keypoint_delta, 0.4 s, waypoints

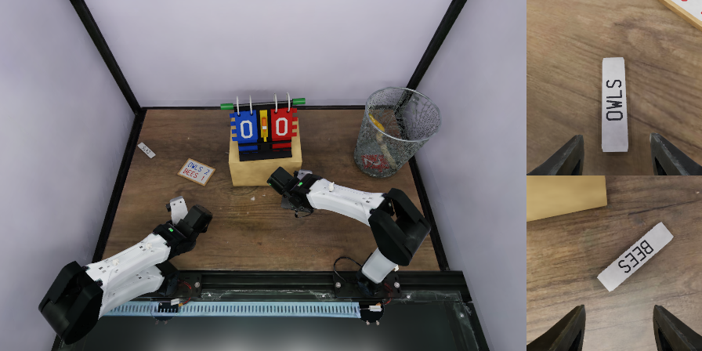R 110 883 433, 11 91 40, 98 -3 -21, 46. L -280 911 377, -29 72 63, 92 2 40, 43. Camera 959, -1 86 52, 100 1 0

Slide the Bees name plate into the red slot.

R475501516558492520541492462 L500500500504500502495500498
